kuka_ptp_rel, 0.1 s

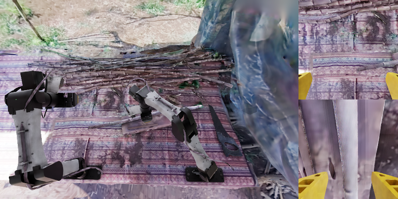R joints 45 137 124 -78 0 -58, 323 -2 54, -2 -2 -100, 97 24 -2, 55. L joints 14 76 98 -82 7 11, 276 377 308, 52 0 -86, 2 -100 1, 94. Camera -95 -19 957, 51 0 -86, 2 -100 1

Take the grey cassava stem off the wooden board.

R: PTP_REL {A1 0.06, A2 0.04, A3 -0.56, A4 0.43, A5 0.08, A6 -0.38}
R: GRIP(54.3)
